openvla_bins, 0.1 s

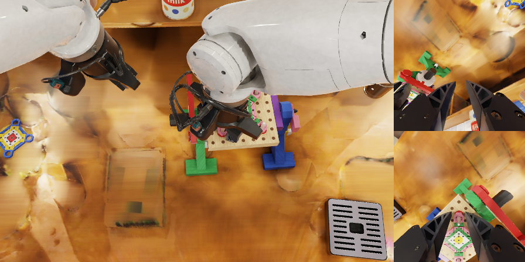R 53 -6 695, 1 42 91, -77 -58 28, 30. L -137 -99 666, 17 21 96, -77 -59 26, 31. Camera 784, 0 -42 -91

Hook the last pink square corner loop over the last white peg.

127 127 127 128 127 129 87 128 128 128 128 128 128 89
